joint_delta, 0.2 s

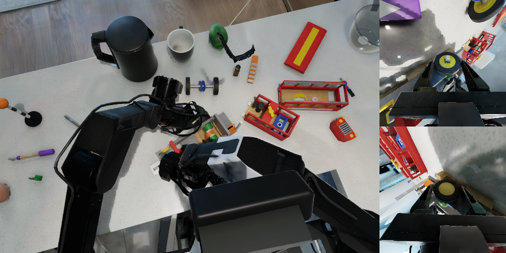R joints 57 147 -99 48 -54 -141, 293 -61 50, 45 -48 -75, -29 72 -63, 60. L joints -32 139 -94 8 -25 -50, 390 -20 53, 2 -66 -75, 27 -72 64, 60. Camera 169 52 816, 26 -5 -96, -18 -98 0

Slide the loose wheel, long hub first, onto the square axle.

R504493513487497497510 L498503489517496507510
